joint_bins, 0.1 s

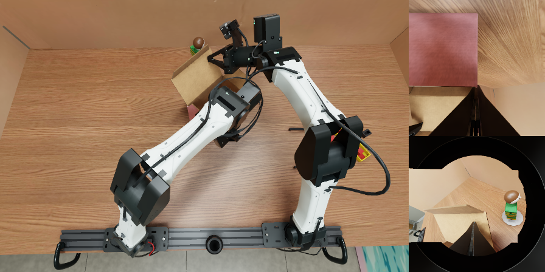R joints 13 124 110 -25 -50 -3, 516 -1 225, 32 85 -41, 74 -49 -45, 0. L joints -44 118 104 -75 -35 92, 352 37 152, 43 39 -82, -69 72 -2, 3. Camera 55 32 784, 35 -1 -94, -3 -100 0

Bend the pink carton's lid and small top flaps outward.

128 128 128 128 129 128 0 128 128 128 128 128 128 0
